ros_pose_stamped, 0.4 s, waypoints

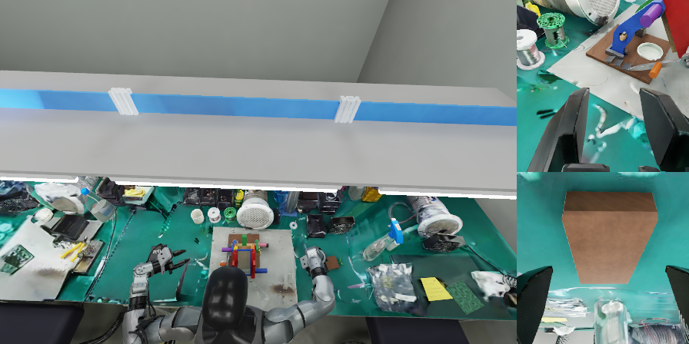R 293 -383 46, 11 -48 -87, 98 20 1, 81. L 233 251 156, 55 -75 -37, -81 -59 1, 37. Camera -48 -66 1090, 64 3 -76, 7 -100 2
right_pose: {position: {x: 0.2930, y: -0.3835, z: 0.0461}, orientation: {x: 0.612, y: 0.749, z: -0.158, w: 0.200}}
right_gripper: {position: 0.0808}
left_pose: {position: {x: 0.2334, y: 0.2511, z: 0.1563}, orientation: {x: 0.739, y: -0.374, z: 0.499, w: 0.256}}
left_gripper: {position: 0.0375}

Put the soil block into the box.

right_pose: {position: {x: 0.2950, y: -0.4051, z: 0.0148}, orientation: {x: 0.611, y: 0.749, z: -0.161, w: 0.201}}
right_gripper: {position: 0.0814}
left_pose: {position: {x: 0.2328, y: 0.2524, z: 0.1562}, orientation: {x: 0.741, y: -0.371, z: 0.499, w: 0.255}}
left_gripper: {position: 0.0383}
